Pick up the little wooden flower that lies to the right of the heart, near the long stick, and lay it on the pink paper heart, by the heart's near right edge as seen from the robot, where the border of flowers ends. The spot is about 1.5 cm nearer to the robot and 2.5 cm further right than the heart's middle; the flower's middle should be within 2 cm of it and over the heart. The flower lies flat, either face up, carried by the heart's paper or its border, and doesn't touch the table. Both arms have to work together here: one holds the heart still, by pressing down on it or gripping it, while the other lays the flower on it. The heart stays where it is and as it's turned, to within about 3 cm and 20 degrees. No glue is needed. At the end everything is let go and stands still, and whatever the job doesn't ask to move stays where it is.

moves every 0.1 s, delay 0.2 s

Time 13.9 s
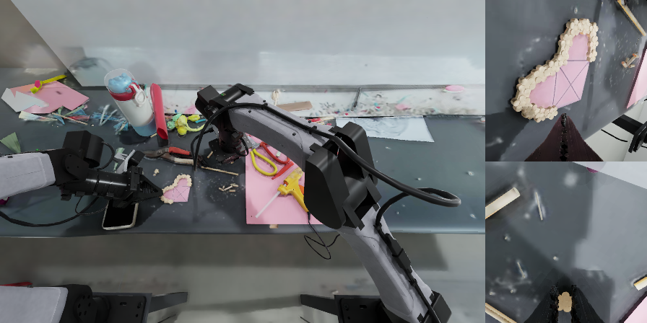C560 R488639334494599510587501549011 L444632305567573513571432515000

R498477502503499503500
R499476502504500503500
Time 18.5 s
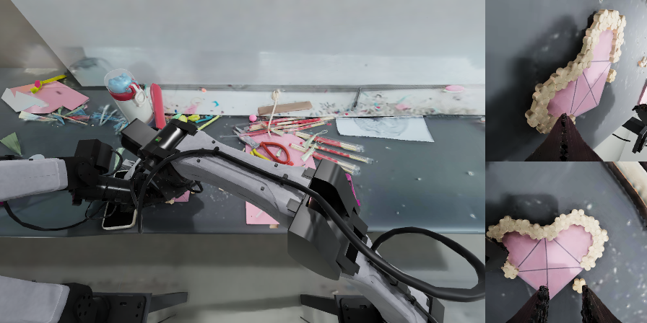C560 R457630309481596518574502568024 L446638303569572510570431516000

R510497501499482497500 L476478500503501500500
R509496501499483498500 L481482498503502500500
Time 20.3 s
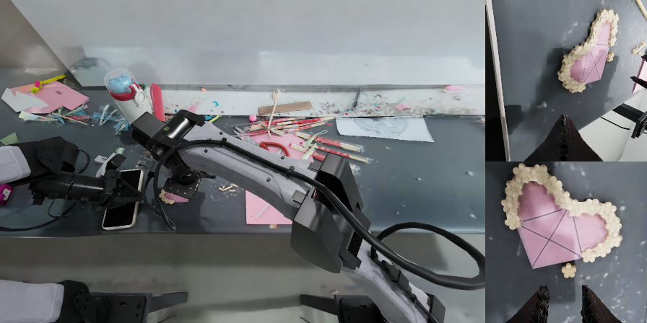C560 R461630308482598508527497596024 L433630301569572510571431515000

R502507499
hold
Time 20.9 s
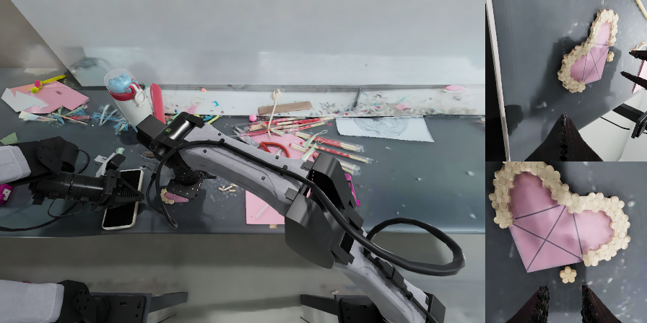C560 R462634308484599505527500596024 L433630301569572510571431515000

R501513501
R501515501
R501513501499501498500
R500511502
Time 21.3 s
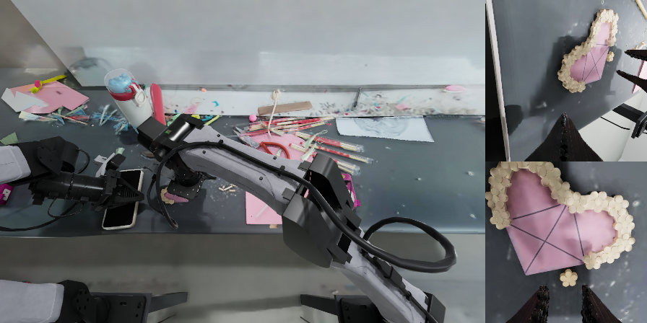C560 R462636308485599504527500596024 L433630301569572510571431515000

R500511502
R500511502500501499500
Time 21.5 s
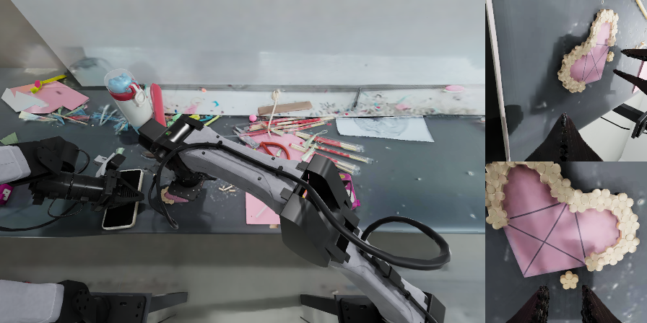C560 R462637308486599504527500596024 L433630301569572510571431515000

R499510503500501499500
R499509503
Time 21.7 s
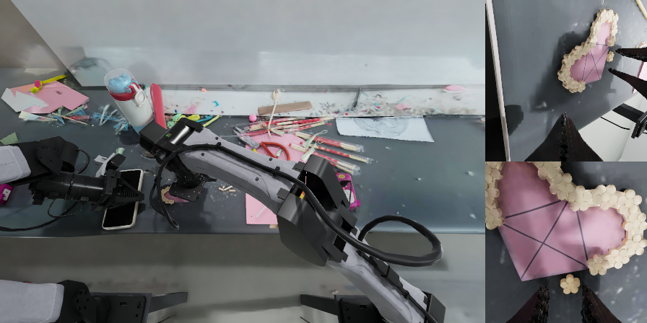C560 R463638308487599503527501596024 L433630301569572510571431515000

R498508503
R499504503
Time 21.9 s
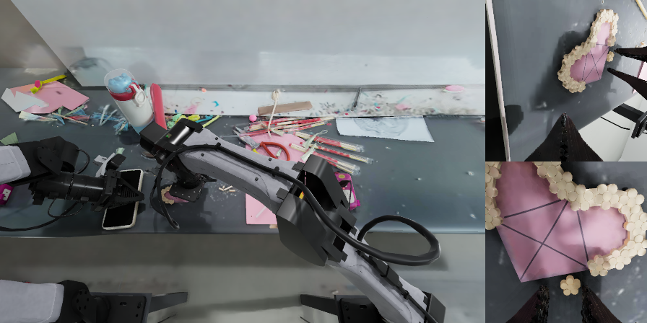C560 R463639308487599503527501596024 L433630301569572510571431515000

R499504503
R499505502
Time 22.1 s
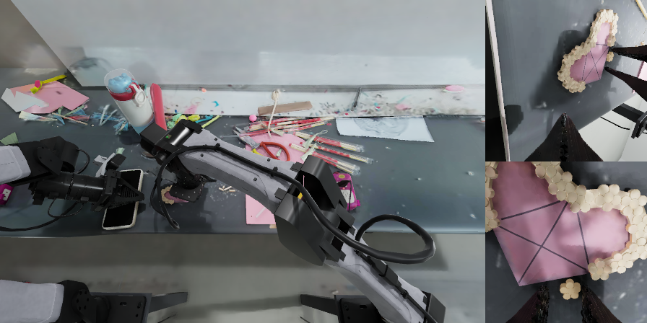C560 R463639308487599503527501596024 L433630301569572510570431515000

R499504502
R500504502
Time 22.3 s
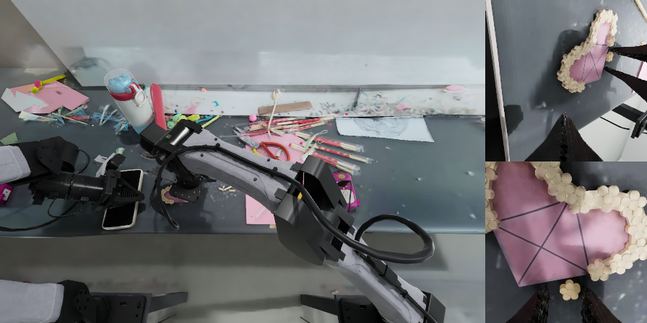C560 R463639308487599503527501596024 L433630301569572510570431515000

R501504501
R501504501
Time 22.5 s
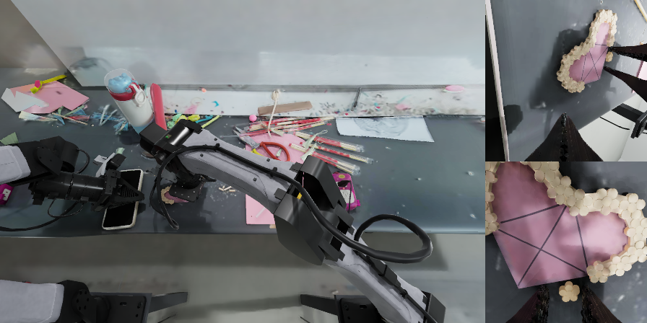C560 R462639308487599503527501596024 L433630301569572511570430515000

R501504501
R501504501
R501504501
R501504501
R501504501
R501504501
R501504501500500499484
R501504500499500499484
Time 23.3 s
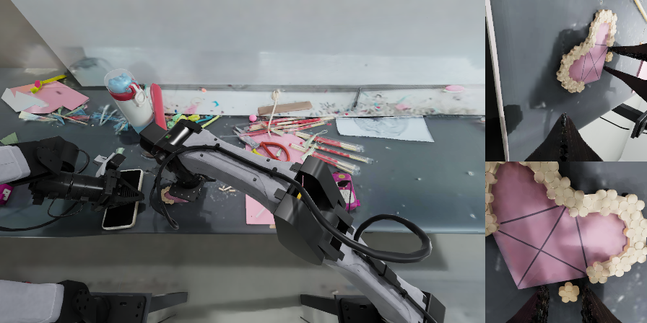C560 R462639308487599503527501596024 L433630301569572511570430515000

R501504499499500499492
R502504499
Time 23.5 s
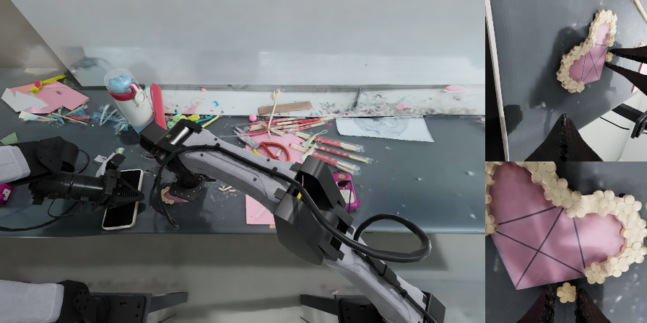C560 R462639308486599503527501596014 L433630301569572511570430515000

R502504498
R502504498
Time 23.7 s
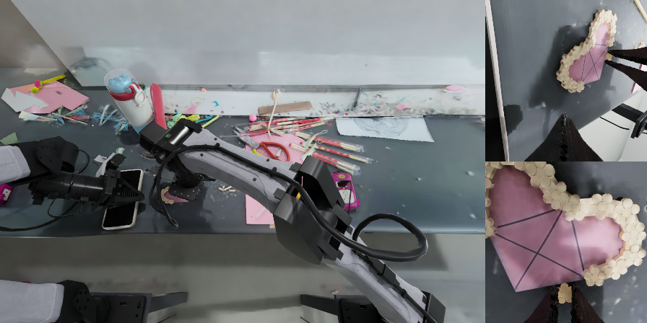C560 R462639308486599503527501596011 L433630301569572511570430515000

R502498499500500500500
R502491499
R502485499501500502500
R502479499502500502500
R502479499
R502479499
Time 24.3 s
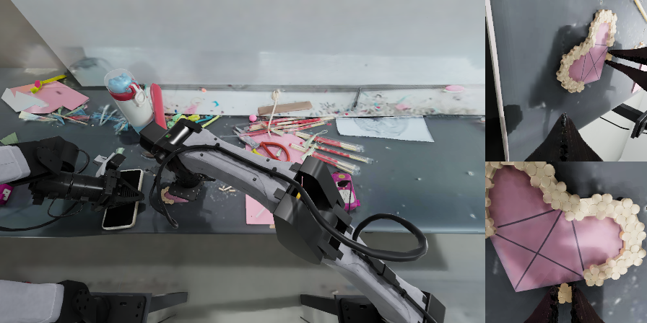C560 R462639308486599503527501596011 L433630301569572511570430515000

R502480498
R502480498
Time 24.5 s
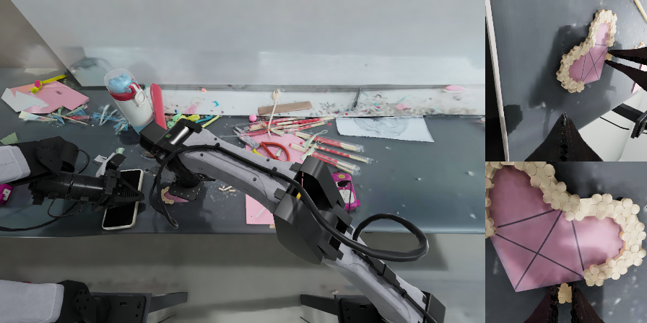C560 R462639308486599503527501596011 L433630301569572511570430515000

R502479498
R502480498
R501480499
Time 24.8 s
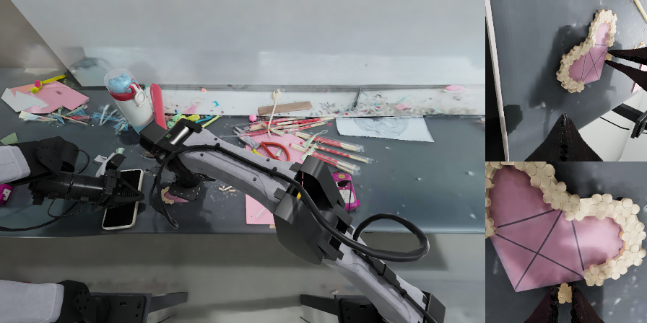C560 R462639308486599503527501596011 L433630301569572511570430515000

R499480500502500503500
R497480501502500503500
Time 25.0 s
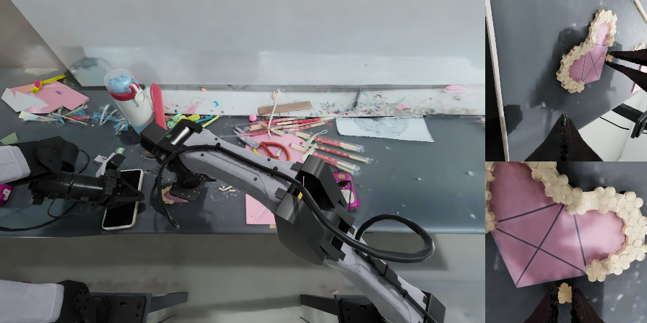C560 R463639308487599503527501596011 L433630301569572511570430515000

R497482501502500503500
R497488501
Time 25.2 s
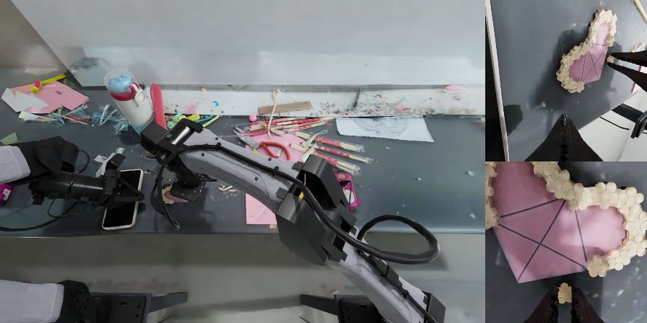C560 R463638308487599503527501596011 L433630301569572511570430515000

R497494501
R498499501
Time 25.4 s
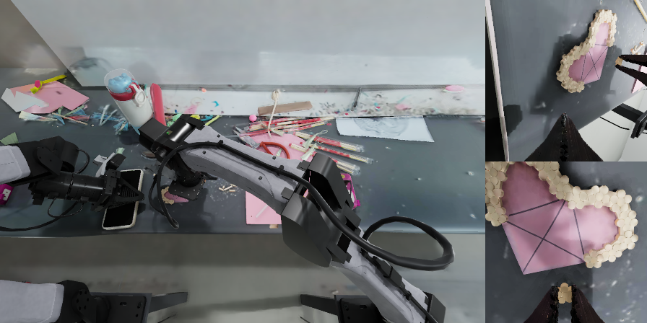C560 R463635308485599504527500596011 L433630301569572511570430515000

hold
R498500501
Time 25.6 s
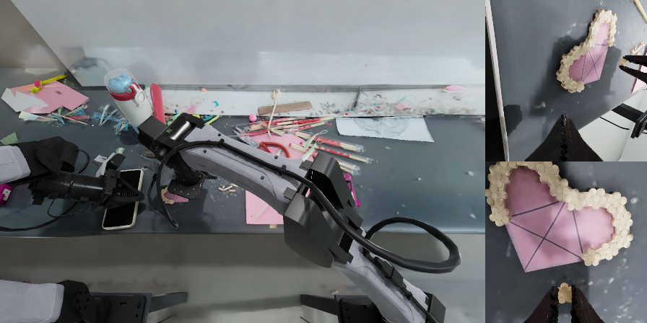C560 R463635308485599504527500596011 L433630301569572511570430515000

R498500501
hold
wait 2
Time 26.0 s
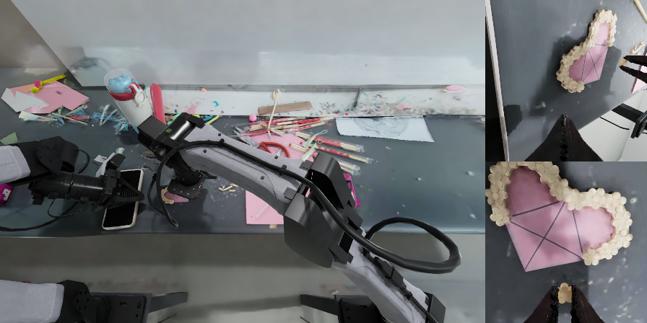C560 R462634308484599504527500596011 L433630301569572511570430515000

hold
R500502500
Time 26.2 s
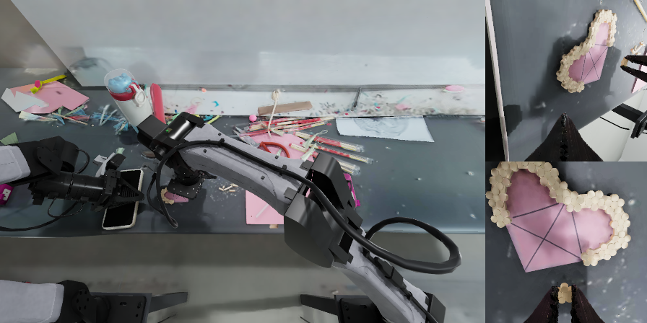C560 R462634308484599505527500596011 L433630301569572511570430515000

hold
R500502500
R500502500
hold
R497501500500506501500 L503500501
R495500500501513502500 L505500501
R492499501501519503500 L510501503
R491499501502523503500 L514503503499499500500
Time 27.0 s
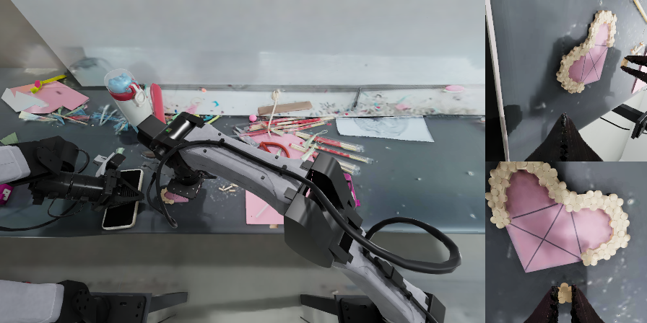C560 R462634308484599505531500595011 L433630302569572511570431514000

R490500502503525504500 L521506504
R487500501504525505500 L524508503499499500500
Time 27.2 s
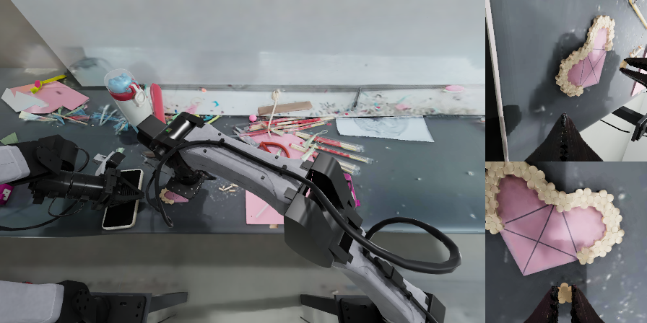C560 R462634309485599506539501592011 L433630303568572512571431514000

R486501499504525505500 L525512502
R487502498504525505500 L524515501
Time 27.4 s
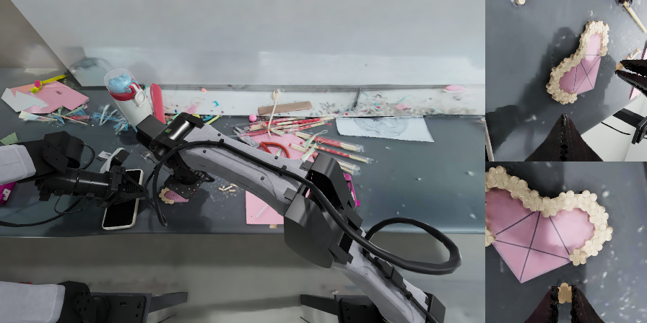C560 R462634310484598509550500586011 L436630304568572513571431513000

R487502499504525505500 L520518502498497501500
R489503500504524504500 L516521502498497501500
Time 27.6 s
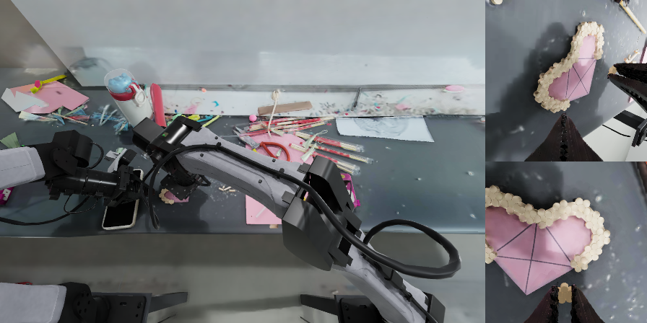C560 R460634309484598513563500578011 L441631305568572512571431513000

R491502500503519503500 L511520500498498501500
R491504501503513502500 L506521499498498501500
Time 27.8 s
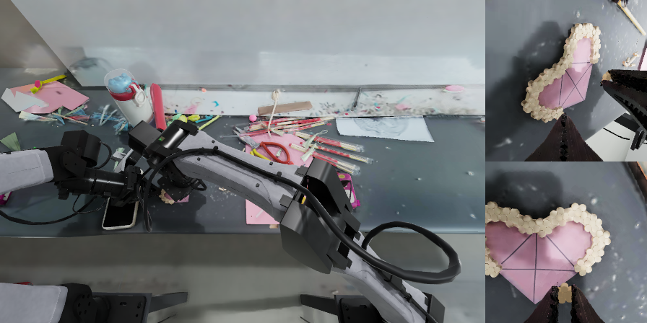C560 R459634309484598515570500572011 L443632305568572513571431513000

R491506501503508502500 L504524496497499502500
R492508500502505501500 L503523493495499502500
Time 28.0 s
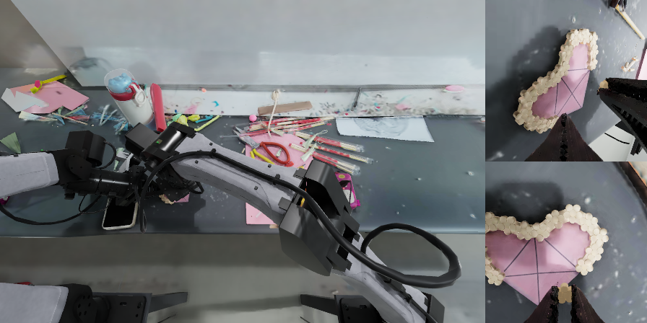C560 R458634309484597517576501565011 L445633307568572515571430512000

R494514499 L503522492495500502500
R494517498 L501520491496500502500
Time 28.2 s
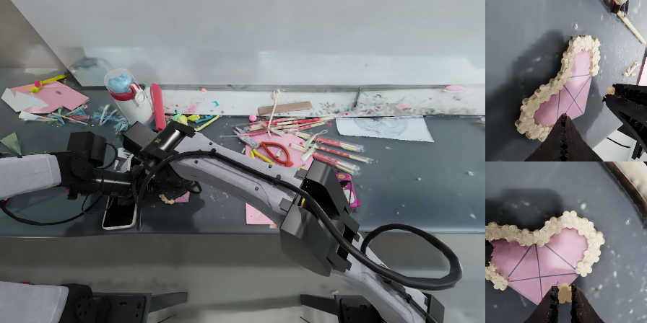C560 R458633310484597519579501561011 L445635307568572516571430513000

R494517498 L501520490495500502500
R495520498 L501520489495500502500
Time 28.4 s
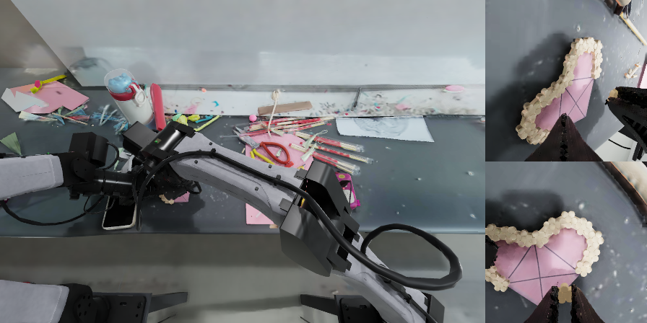C560 R458633310484597519580502560011 L445635308568572516570430513000

R496523497 L500521490495500502500
R497525496 L500520489495500502500
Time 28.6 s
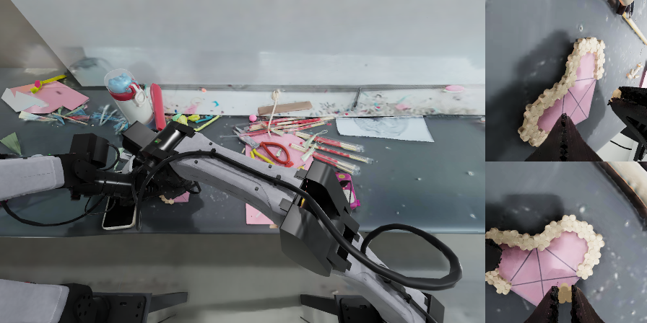C560 R457633310483597520580502560011 L445636308568571517570430512000

R498525496 L500518489494500502500
R498523496 L500516490495500502500
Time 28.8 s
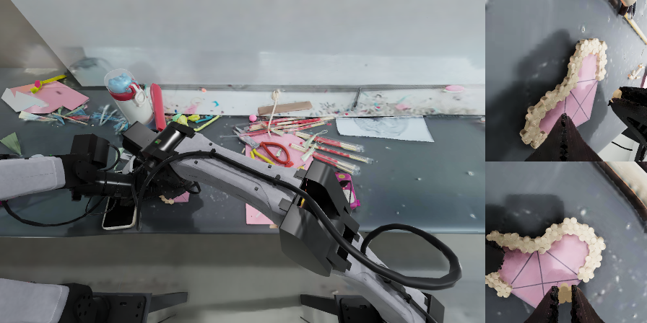C560 R457633311482596520580503560011 L445636308568571517570430512000

R498521496 L500516490495500502500
R498520496 L500516490495500502500
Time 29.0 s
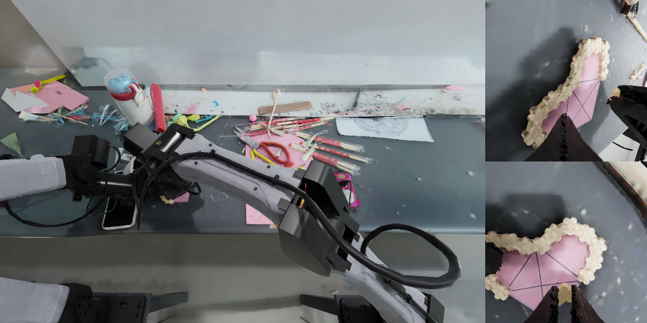C560 R457634311482596520580502559011 L445637308568571516570430512000

R498520496501499497500 L500516489495500502500
R499518496 L500513491495500502500
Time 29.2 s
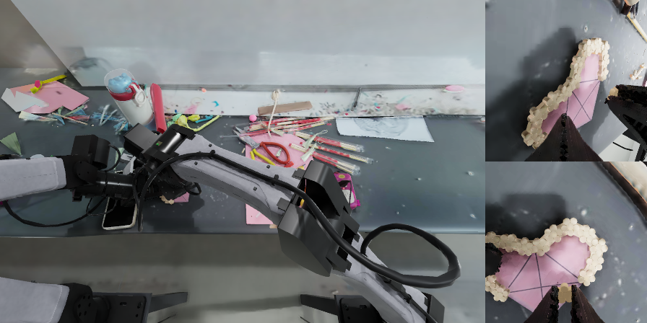C560 R457634311482596520580502560011 L445637308568571516570430513000

R499515497 L500508495497500502500
R501512499 L500506496
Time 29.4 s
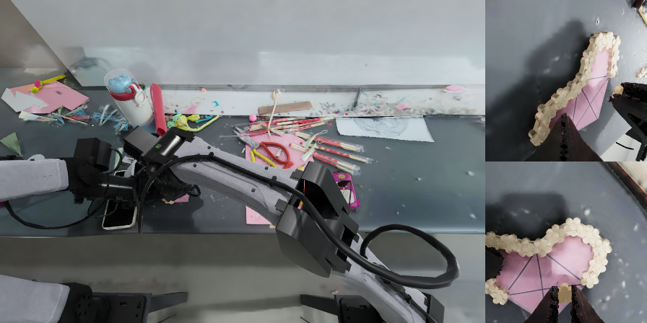C560 R456636310483596521580502560011 L445639306568572515570430514000

R502506501 L500506496
R501501501 L499506496
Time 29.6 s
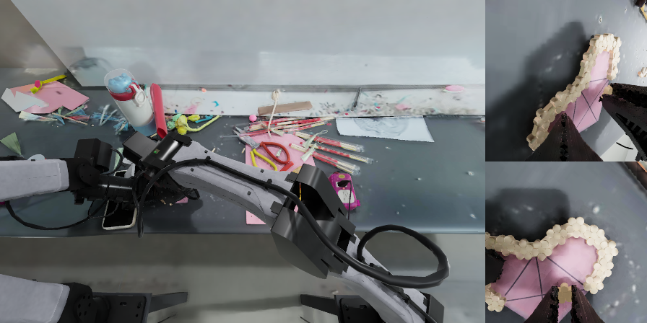C560 R456639309484597521580500561011 L446639306568572515570430515000

R502502501 L499506496
R502502500 L499506496
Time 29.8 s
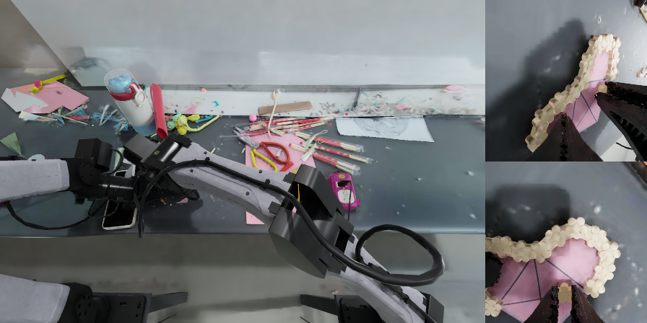C560 R456639309484596521580500560011 L446639306568572515570430514000

R502502500 L499506496
R502501500 L499505496
R502502500 L499505496
R502501500 L499505496
R502501500 L499505496
R502502500 L499505496
R502501500 L499505496
R502498497 L499505496
R501496494 L499505496
R501498493 L499505496
R502501492 L499505496
R502501492 L499505496
R502501492 L499505496
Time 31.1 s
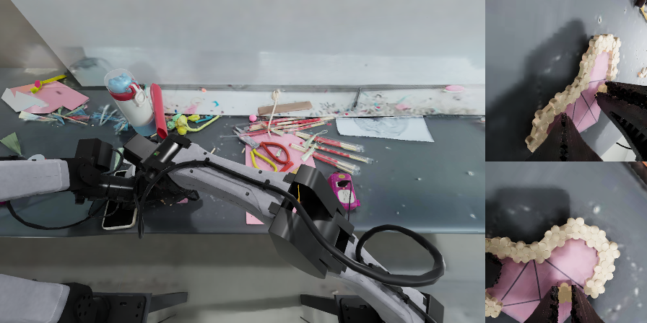C560 R456639309484596522580500560011 L446639306568572515570430514000

R501501492 L499505496
R502501492 L499505496
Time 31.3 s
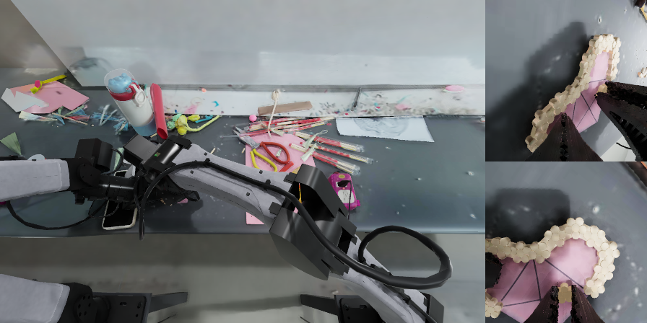C560 R456639309484596522580500560011 L446639306568572515570430515000

R502501492 L499505496
R501501492 L499505496
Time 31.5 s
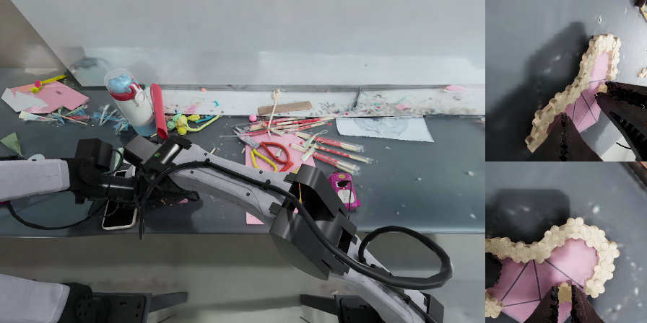C560 R456639309484596522580500560011 L446639306568572515570430514000

R502501492 L499505496
R502501492 L499505496
R502501492 L499505496
R502496494 L499505496
R502490495 L499505496
R501488493 L499505496
R500485492 L499505496
R499489492 L499505496
R498492493 L499505496
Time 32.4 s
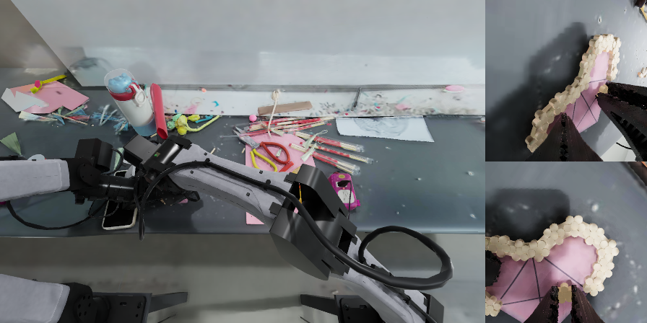C560 R456639309484596522580499560011 L446639306568572515570430514000

R497492494 L499505496
R497494494 L499505496
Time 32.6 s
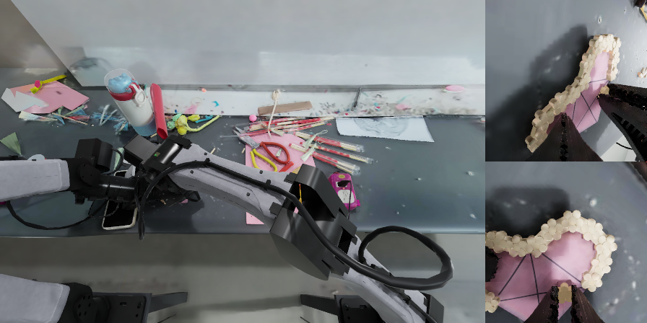C560 R457639309485597522580499559011 L446639306568572515570430514000

R497497495 L499505496
R498498494 L499505496
R498500494 L499505496
R498500494 L499505496
R498499494 L499505496
R498499494 L499505496
R498499494 L499505496
R498499494 L499505496
R498499494 L499505496
R498499494 L499505496
R498499494 L499505496
R498499494499498501513 L499505496
R498499494499498501513 L499505496
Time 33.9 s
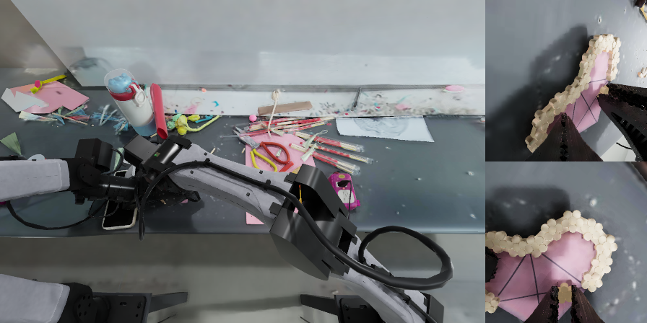C560 R457639309485597522580499559011 L446639306568572515570430514000

R497500494498498501509 L499505496
R499500494 L499505496
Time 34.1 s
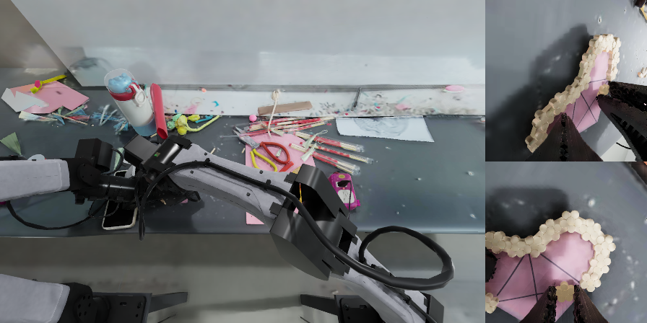C560 R457639309485596522580499559018 L446639306568572515570430514000

R499500495 L499505496
R499500495 L499505496
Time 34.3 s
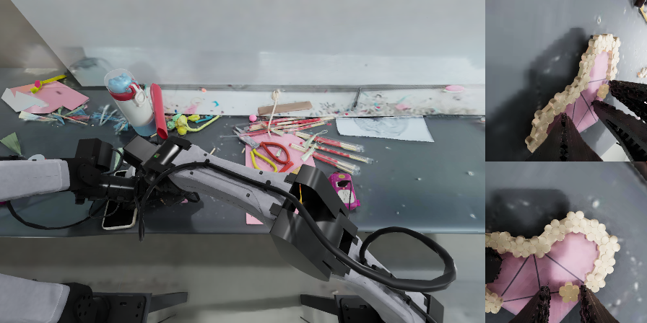C560 R456639309484596522580499560023 L446639306568572515570430514000

R500495495 L499505496
R500490495 L499505496
R500476495499499501500 L500501499
R501463495500499502500 L501496502
R502449495501499504500 L499484502
R500437496504499508500 L496471502
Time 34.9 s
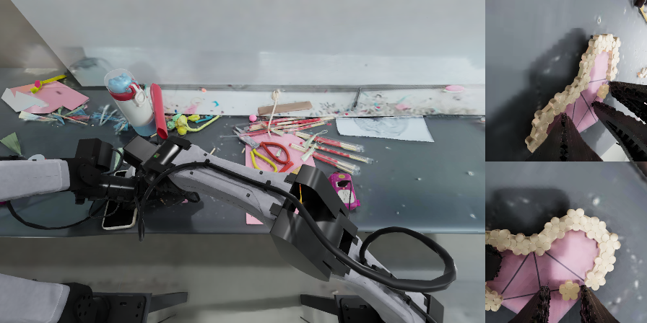C560 R457639308486597520580499560023 L446639306568572515570430515000

R500427496505499511500 L484458499
R501420496506499513500 L476445498
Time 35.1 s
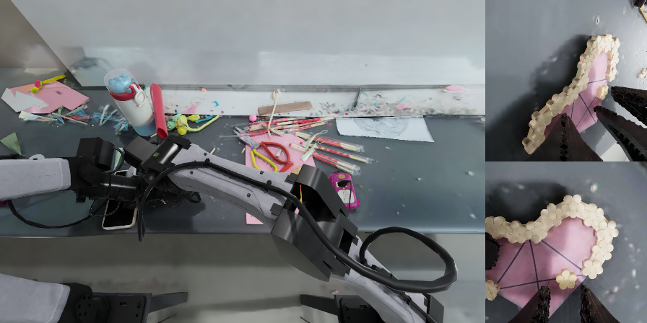C560 R458638307487597520580498560023 L446639306567573514571432515000

R499433497506499511500 L479454497
R498451498504499509500 L489469493
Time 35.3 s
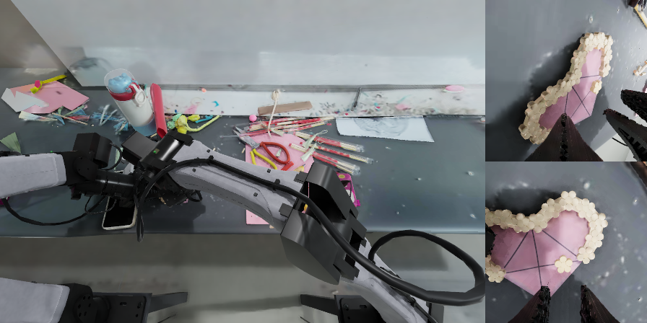C560 R459630306484596521580500560023 L443633307566574514572433516000

R497468498503499506500 L499482489499503498500
R498474498502499504500 L501485493500503498500
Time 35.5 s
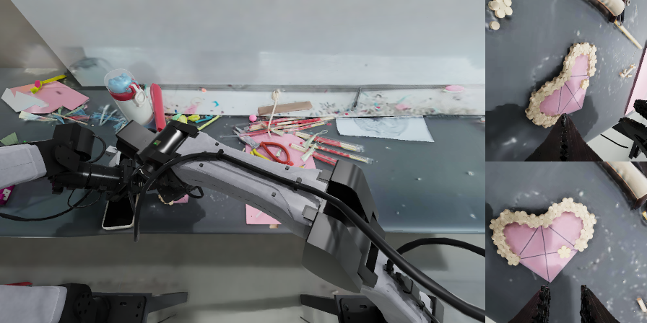C560 R459625306481596523580501560023 L440629308565574516572433516000

R497472499502499505500 L500484497502502498500
R496471499503499506500 L500484499502502498500
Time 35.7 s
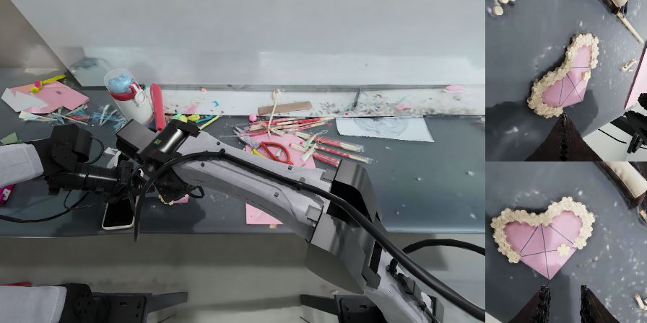C560 R460625306482596523580501560023 L440629306565574513572433517000

R495471499503499506500 L501485501503501498500
R496474499502499505500 L501488502503501498500
